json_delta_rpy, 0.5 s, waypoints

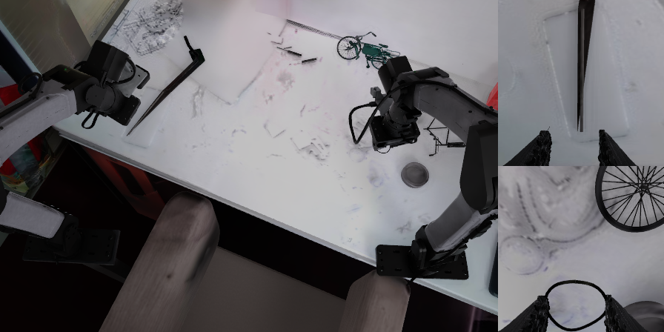R 273 -324 59, -2 -1 -100, 23 -97 0, 39. L 312 293 116, 39 -5 -92, -47 -87 -15, 34. Camera -191 -27 973, 39 3 -92, 5 -100 -1

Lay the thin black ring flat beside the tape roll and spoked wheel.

{"right": {"position": {"x": -4.3, "y": -25.6, "z": -43.6}, "rotation": {"roll": -0.2, "pitch": -0.5, "yaw": -2.6}, "grip": 0.30}, "left": {"position": {"x": 0.1, "y": -0.1, "z": -0.2}}}
